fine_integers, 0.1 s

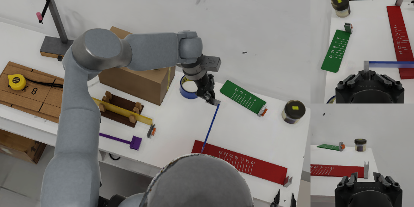R 337 -293 47, 96 2 -29, 4 -100 5, 41. L 560 29 95, -2 -43 -90, -100 3 0, 13. Camera -80 18 1300, 42 15 -90, 34 -94 0
33723,-29286,4741,25133,895,18567,4128,56004,2944,9453,19414,-19972,4373,1318

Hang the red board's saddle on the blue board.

33393,-29743,4436,25494,410,18550,4012,56233,3021,9661,19104,-20365,4274,0
